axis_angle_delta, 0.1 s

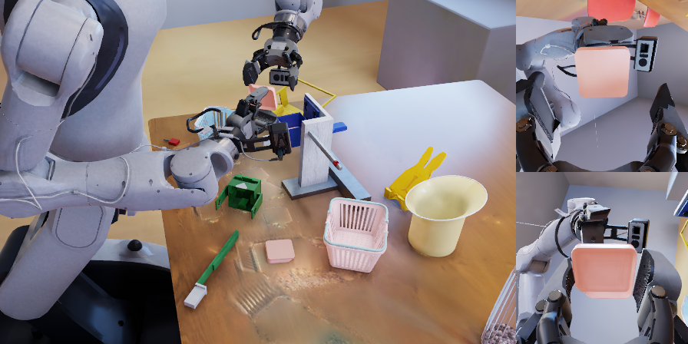R 334 -6 298, 60 75 27, 17 21 -96, 61. L 341 43 313, -33 -80 -50, 91 -42 7, 95. Camera 282 -989 822, 3 81 -59, 100 -3 0

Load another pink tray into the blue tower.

right rotation: -0.68 -0.33 -0.66 0.1; gripper: 4.5
left position: -0.6 -1.1 -0.6; rotation: -0.18 0.87 0.47 0.2; gripper: 9.5
